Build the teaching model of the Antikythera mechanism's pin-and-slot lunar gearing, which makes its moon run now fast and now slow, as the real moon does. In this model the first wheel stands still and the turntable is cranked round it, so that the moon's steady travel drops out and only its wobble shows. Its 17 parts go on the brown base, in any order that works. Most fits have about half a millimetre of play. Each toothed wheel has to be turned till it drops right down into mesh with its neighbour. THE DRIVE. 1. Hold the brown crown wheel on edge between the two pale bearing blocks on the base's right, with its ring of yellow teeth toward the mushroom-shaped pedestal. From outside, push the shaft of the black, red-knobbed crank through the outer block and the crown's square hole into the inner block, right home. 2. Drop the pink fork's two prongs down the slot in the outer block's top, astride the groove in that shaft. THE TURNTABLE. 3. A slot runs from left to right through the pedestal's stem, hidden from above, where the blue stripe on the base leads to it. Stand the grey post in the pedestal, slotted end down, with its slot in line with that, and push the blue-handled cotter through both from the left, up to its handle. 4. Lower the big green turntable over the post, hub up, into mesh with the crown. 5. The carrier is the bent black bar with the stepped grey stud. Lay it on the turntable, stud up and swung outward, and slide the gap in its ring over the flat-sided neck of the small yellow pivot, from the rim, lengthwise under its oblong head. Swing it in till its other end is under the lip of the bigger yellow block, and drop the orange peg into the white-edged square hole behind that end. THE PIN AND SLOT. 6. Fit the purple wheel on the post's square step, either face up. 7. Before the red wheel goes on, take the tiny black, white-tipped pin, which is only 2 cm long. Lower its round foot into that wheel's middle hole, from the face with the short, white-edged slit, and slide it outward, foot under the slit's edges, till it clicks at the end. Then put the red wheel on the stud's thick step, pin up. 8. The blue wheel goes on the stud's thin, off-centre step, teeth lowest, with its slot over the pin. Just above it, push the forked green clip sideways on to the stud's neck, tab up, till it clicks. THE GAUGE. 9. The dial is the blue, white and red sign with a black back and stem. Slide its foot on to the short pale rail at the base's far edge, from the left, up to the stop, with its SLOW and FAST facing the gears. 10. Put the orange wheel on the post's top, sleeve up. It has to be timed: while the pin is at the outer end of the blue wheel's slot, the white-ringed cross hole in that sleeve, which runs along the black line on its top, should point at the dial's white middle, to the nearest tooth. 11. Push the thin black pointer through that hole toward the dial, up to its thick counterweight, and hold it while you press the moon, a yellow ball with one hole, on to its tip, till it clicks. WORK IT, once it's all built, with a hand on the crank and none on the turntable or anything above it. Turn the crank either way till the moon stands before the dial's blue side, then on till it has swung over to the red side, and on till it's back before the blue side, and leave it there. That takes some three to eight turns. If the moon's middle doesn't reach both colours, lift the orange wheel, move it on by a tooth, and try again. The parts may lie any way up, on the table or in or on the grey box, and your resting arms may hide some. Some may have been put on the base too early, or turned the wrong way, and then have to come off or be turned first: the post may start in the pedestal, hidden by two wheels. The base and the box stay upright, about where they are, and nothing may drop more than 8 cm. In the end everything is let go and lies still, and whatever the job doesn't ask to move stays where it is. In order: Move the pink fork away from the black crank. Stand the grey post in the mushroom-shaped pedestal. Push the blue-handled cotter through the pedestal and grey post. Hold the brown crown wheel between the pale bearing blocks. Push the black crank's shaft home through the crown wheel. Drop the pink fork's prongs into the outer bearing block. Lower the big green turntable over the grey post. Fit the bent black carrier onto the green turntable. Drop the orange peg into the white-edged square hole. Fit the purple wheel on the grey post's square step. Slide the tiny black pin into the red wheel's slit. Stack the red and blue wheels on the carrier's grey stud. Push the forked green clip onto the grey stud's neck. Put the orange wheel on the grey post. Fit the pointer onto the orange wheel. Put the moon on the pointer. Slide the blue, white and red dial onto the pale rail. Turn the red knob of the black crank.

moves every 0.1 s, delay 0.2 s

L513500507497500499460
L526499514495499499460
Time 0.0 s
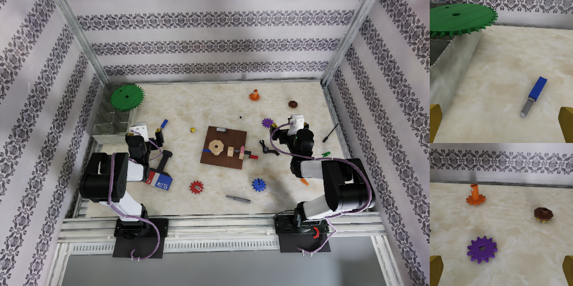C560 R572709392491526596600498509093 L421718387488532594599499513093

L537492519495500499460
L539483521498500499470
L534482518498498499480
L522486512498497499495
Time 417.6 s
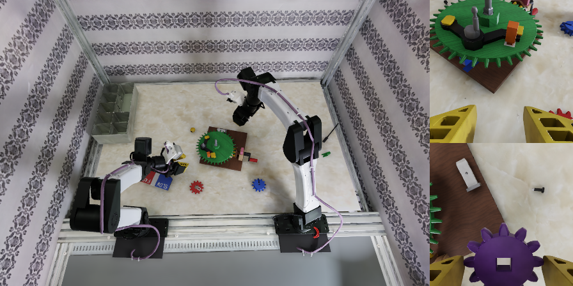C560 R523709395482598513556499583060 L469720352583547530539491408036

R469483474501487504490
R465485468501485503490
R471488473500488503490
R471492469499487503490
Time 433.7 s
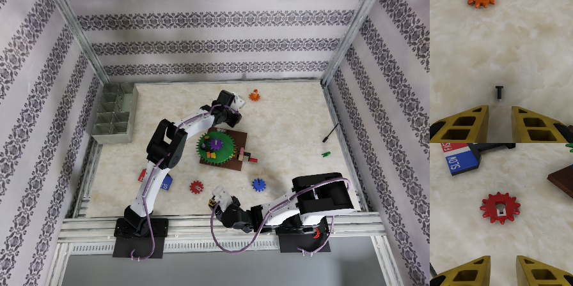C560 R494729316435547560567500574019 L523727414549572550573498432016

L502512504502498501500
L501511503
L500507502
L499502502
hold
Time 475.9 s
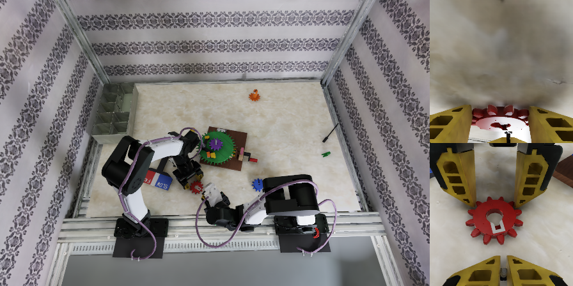C560 R487737323444547568577500564004 L475739333525592469578500563043

R502500500 L500499501501500500494
L500499501501500500504
hold
hold
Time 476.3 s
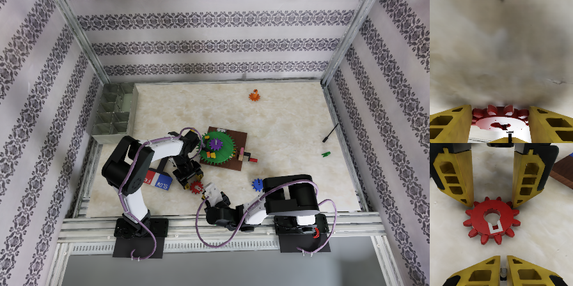C560 R487737323445547569578499563004 L475739333525592469578500563043

hold
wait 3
R499494499499498500500
R498488499499497499500
R490486503499497499500
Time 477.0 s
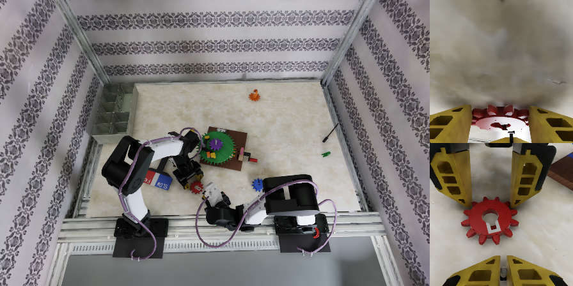C560 R488737323446548569578498563004 L475739333525592469578500563043

R481487507498497501500
R475492512498497501500
R471493513497496503500
R474496509498496502500
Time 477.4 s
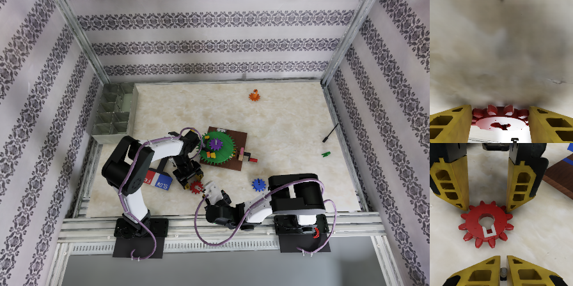C560 R487734326447549570579497562004 L475739333525592469578500562043

R477501506498495501500
R479503505498495500500
R480503506498496501500
R480501506498497501500
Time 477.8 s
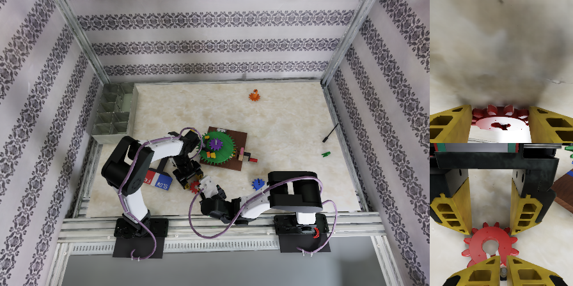C560 R483733329446549569579499562004 L475739333524592469578500562043

R481501504499496501500
R481502503499496502500
R482504504499497502500
R481504504499497503500
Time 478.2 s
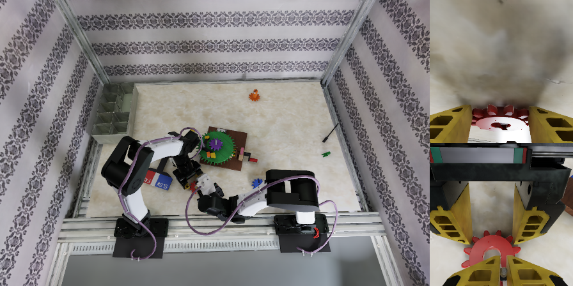C560 R481733330447549569579499562004 L475739333524592469578500562043

R482500503499497503500
R483498501499496504500
R483497501499496504500
R484497501499496504500
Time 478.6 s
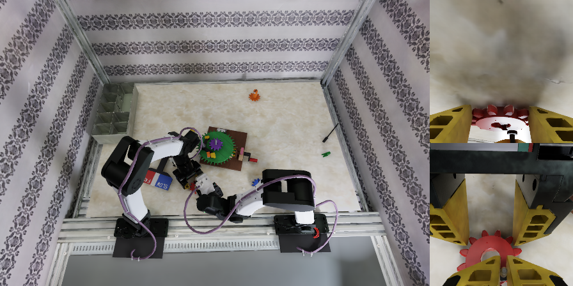C560 R480735331448550569579498561004 L475739333525592469578500562043

R484497501499497504500
R486497500499497504500
R490497499500498504500
R494498500
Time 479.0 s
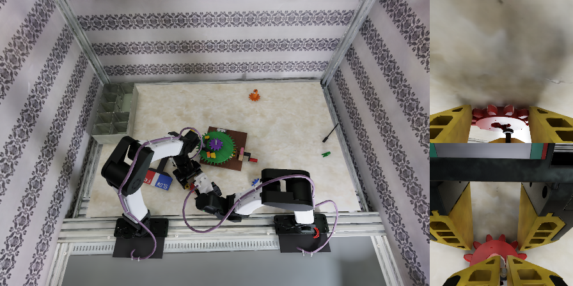C560 R477734331445550567577500563004 L475739333525592469578500562043

R497499500
hold
hold
hold
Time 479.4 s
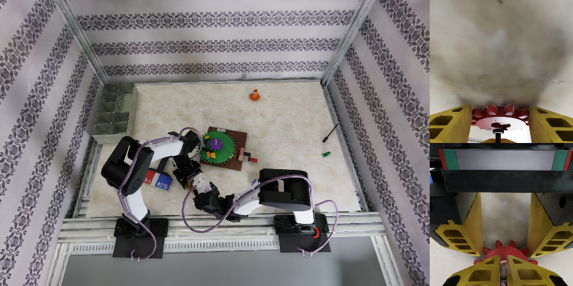C560 R476734331444549567577501564004 L475739333525592469578500562043

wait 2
R501500501501500499500
R501500502503500498500
R501501503503500498500
R502501503502501498500
R502501503
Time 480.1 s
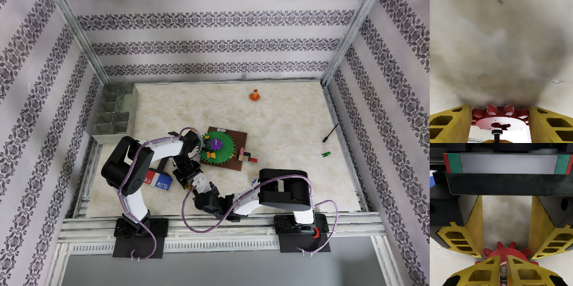C560 R476734331444548567576500565004 L475739333525592469578500562043

R502501503
R503502503
R503503503
R502503503
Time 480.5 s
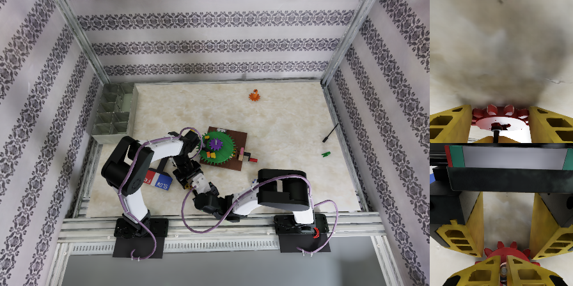C560 R476735331444549567576499565004 L475739333525592469578500562043

R502503503
R503502502
R503501502
R503500502
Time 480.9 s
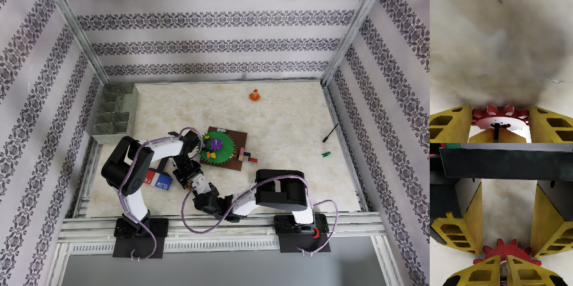C560 R476736331444549567576499565004 L475739333525592469578500562043

R503500502
R503500502
R503500502
R503500502
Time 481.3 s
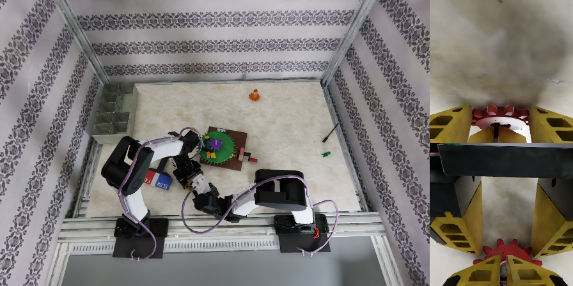C560 R476736331444549567576499565004 L475739333525592469578500562043

R503500501
R503501501
R503501500
R503501500
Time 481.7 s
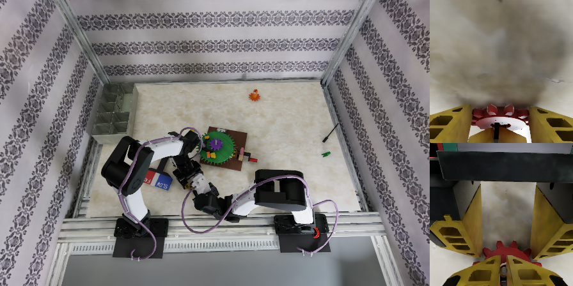C560 R476736332444548568577499564004 L475739333525592469578500562043

R502502499
R502502499
R502502499
R502502499
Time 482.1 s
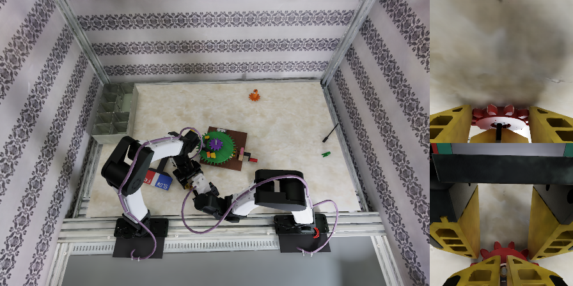C560 R476736332445548568577499563004 L475739333525592469578500562044

R502502498501499500500
R502503497
R502502498
R501501499
R501500498501500501500
R502500498
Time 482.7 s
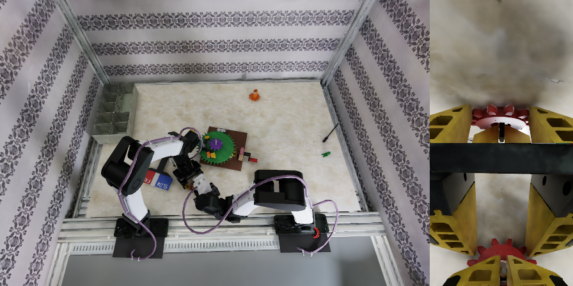C560 R477737332445547569577499563004 L475739333525592469578500562044

R502500497
R501500496
R501500496
R502500496
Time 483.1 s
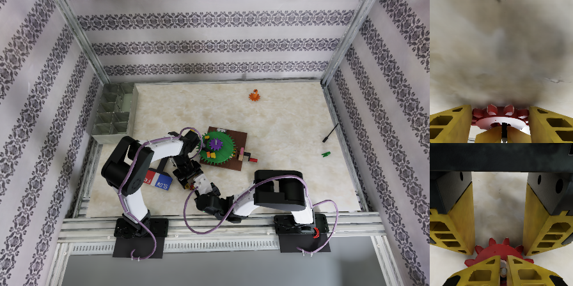C560 R478736332445546569578499563004 L475739333525592469578500562044

R502500496
R501500496
R501500496
R501500496
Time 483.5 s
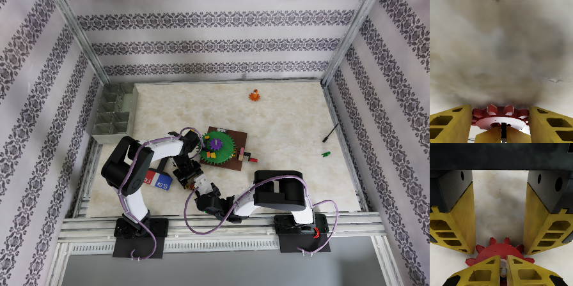C560 R478736332445546569578499563004 L475739333525592469578499562044

R501500497
R501500497
R501500498
hold
hold
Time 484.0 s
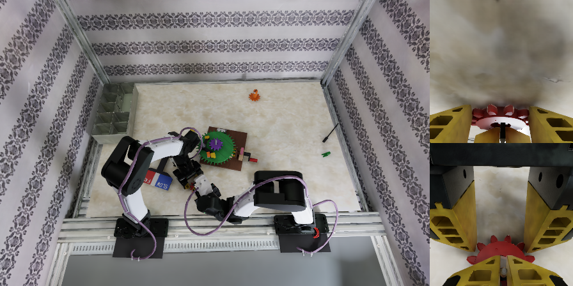C560 R478736331445546570578499563004 L475739333525592469578499562044

hold
R502501498
R503501496499499498500
R504501496
R504501497
R504501497
R504500497
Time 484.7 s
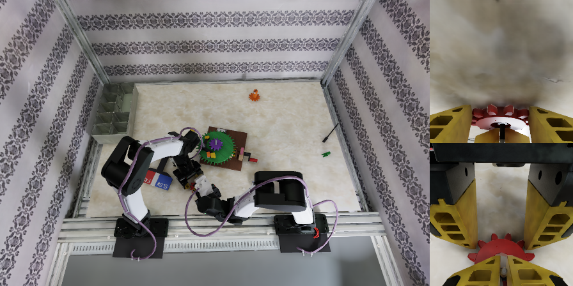C560 R478736331444546569577498563004 L475739333525592469578499562044

R505501497
R505501497
R504500497
R504500497
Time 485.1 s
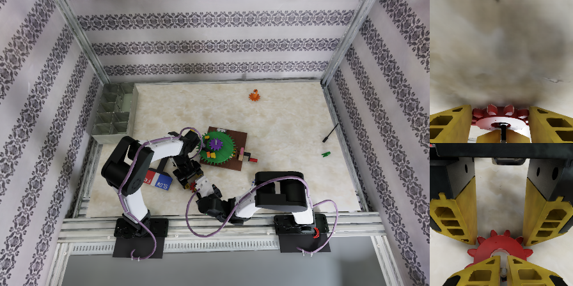C560 R479737330444546569577498564004 L475739333525592470578500562044

R503500498
R504500497
R503500498
R503500498
R503500498
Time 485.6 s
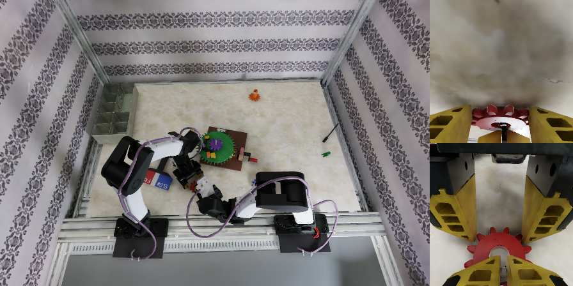C560 R479736330444546569577498564004 L475739333525592469578499562044

R503500498
R503500498
R502501499
hold
hold
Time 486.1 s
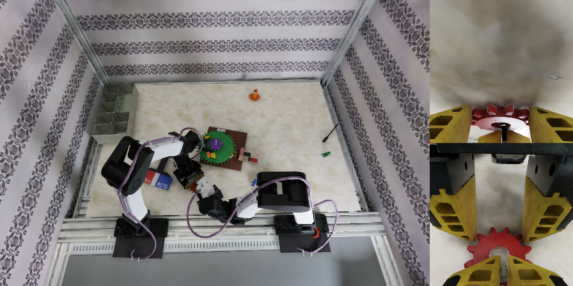C560 R480736329444547569577498564004 L476739332526591469578499562044

hold
R501501501500500499490 L499500501500500501490
R500502503 L499501500
R500502503500500499514
R500502502500500499512
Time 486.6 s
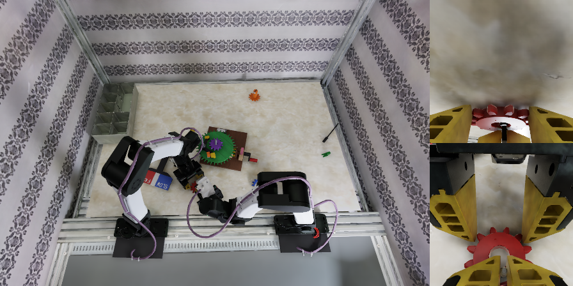C560 R480736329445547569577498563004 L476739332526591469578499562043

R500501502500500499508
R498500502
R498500502
R498500502
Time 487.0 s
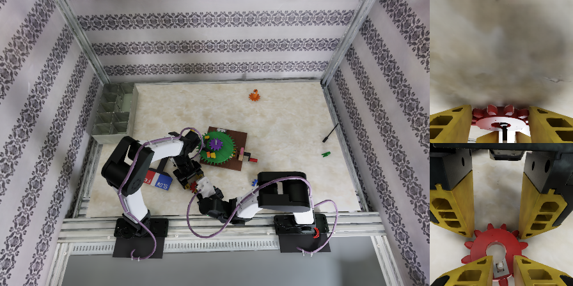C560 R481737329445547569577497563015 L475739333525592470579500562043

R498500502
R498500502
R501497497 L499499501500499500514
R505494492500500500500 L498499502500498500513
R509489488 L498499502500498500509
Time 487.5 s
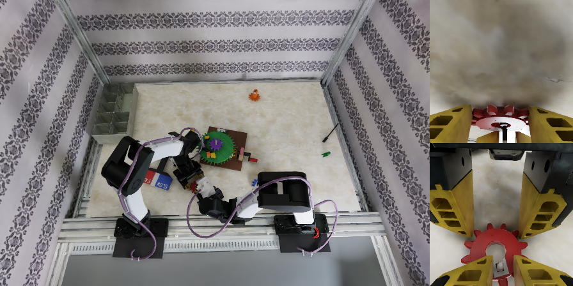C560 R481737329445547569577497563015 L475739333524592470579500562046

R512485485 L499499502
R509482487501502503500 L496492502
R505480491501503505500 L494487503499499500500
R504482495502503505500 L493483503
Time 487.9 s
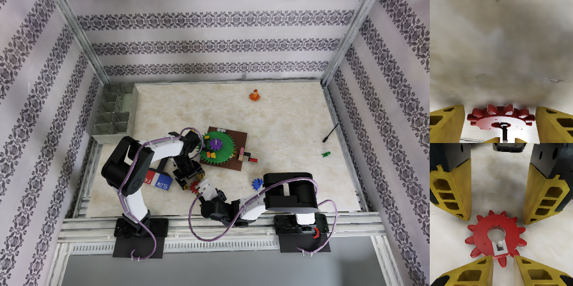C560 R484735324445550567575495566015 L475739333524592469578500562055

R503486498502503505500 L496485503
R502488500502503505500 L498485505
R500489502502503505500 L499486506
R499488502502503505500 L500486509
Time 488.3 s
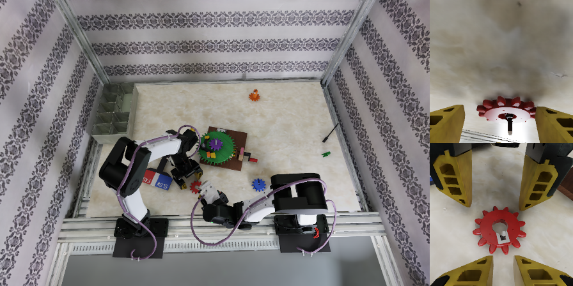C560 R485733323445551567575495566015 L473736333524592468577502564055

R498488502502503506500 L500486509502501498500
R498487502502503506500 L500486509502501498500
R498489502501503505500 L500486508502501498500
R497491502501502505500 L500488507502501498500
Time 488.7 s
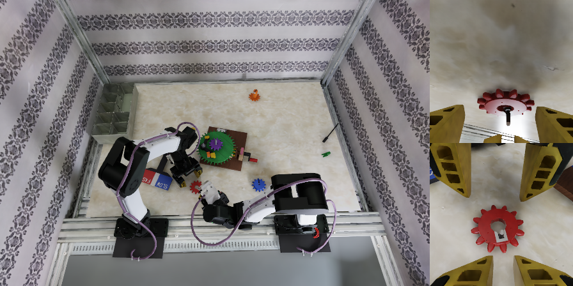C560 R486733323446550568576495565015 L473734334524592468577502564055

R497494501500501503500 L500491506502501498500
R497497500 L500493504
R497498500 L501493505
R497498500 L501493505502501498500
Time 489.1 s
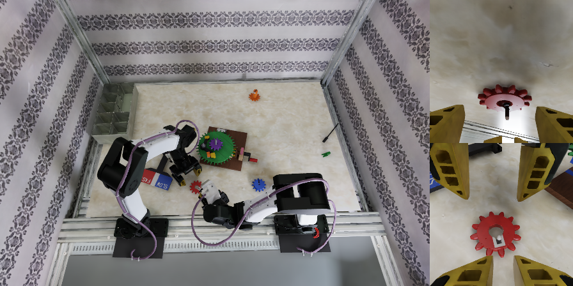C560 R486731324446548569577496563015 L472733335524592468577502564055

R497498500 L501493505502501498500
R498498500 L502494504
R498499500 L502496503
R498499500 L501499501
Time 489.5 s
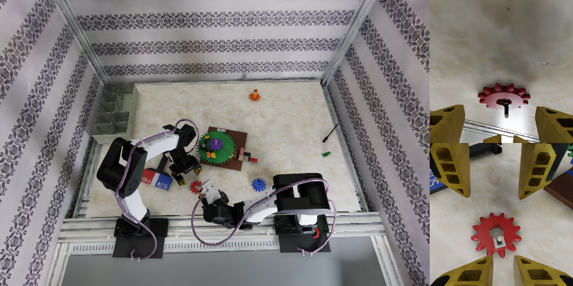C560 R485731324445548569577497563015 L472731336525592470577500563055

R498499500
R498499500
R498499500
hold
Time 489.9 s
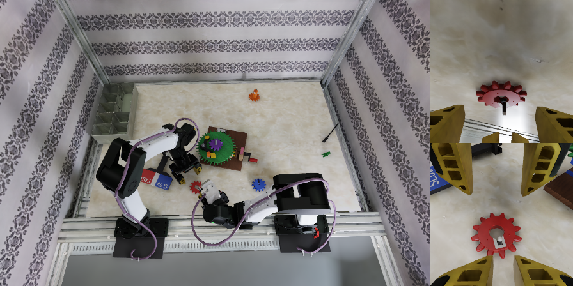C560 R485731324445548569577497563015 L473731336525592470578499563055

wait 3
R513496499496496495540 L498497496502507500519
R528493499492492490540 L495494492504513499519
R530496498492492488540 L495494492504513500510
R541507501491491482522 L494492489505515500500
R549519499490489476512 L492493487504516501500
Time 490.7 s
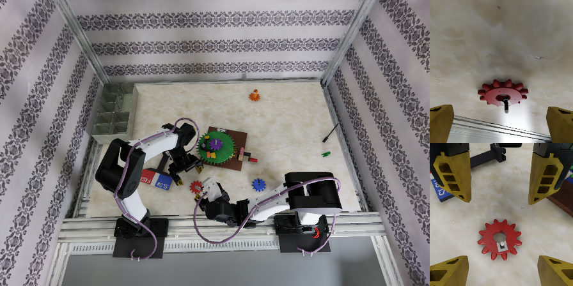C560 R487721324441548565575503566063 L472729336525592471582496558074

R558519498489488474500 L491492484505518501500
R560520501489488473500 L490492481505520501500
R559527501489488471500 L489492480505521501500
R553536499490488470500 L488496480503519502500
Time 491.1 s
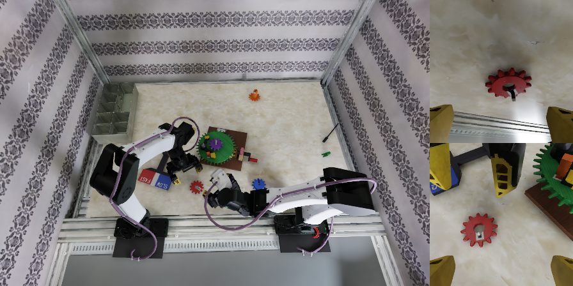C560 R498717327442558557571501571075 L471725334523594475589490545074

R555540497489487469500 L487497479503520502500
R556539497488487470500 L486497478504522502500
R548533496489489475500 L488498480503519502500
R548532493487487475500 L488498481503520502500
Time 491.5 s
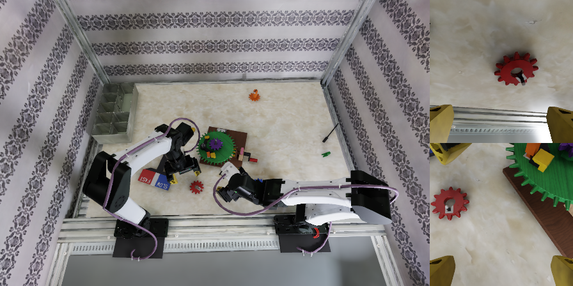C560 R511720332452572551566491575075 L469721331521595477595487529074

R550532491485485475500 L488499482504522503500
R544527491486488479500 L489502483503519503500
R543522487484486481500 L489502484503520503500
R544519484481485483500 L489503485504521503500
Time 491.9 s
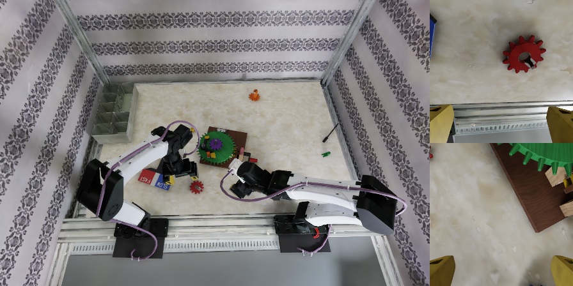C560 R525726335465584541558485580075 L467718327517596479598484509074

R538515485483487486500 L490504487503518503500
R536509483482488489500 L492504488504520502500
R535506479480487492500 L492505490505523502500
R534504481480491494500 L494506491506526502500
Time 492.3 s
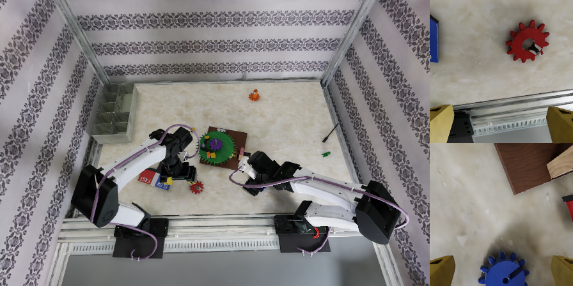C560 R536728335473591531552487585075 L465717326515597481599484494074

R529503480482493496500 L496507493506527502500
R516504478485493497500 L499510496506528503500
R508504479488494499500 L500512498506528503500
R503504482491495499500 L504514501507528502500
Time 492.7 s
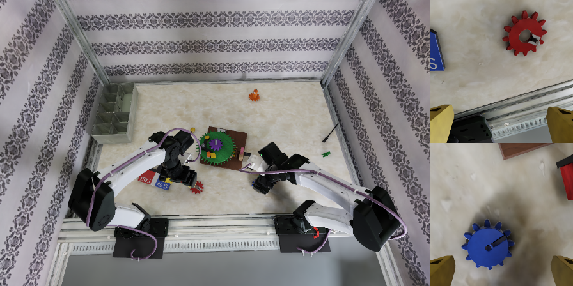C560 R545728335477595520550494587075 L465716325511598484594485470074

R503504485492496500500 L507516505507528502500
R503504486492497500500 L512519509508528502500
R503504486492497500500 L516522512508528501500
R502504488493498499500 L519524514508528501500
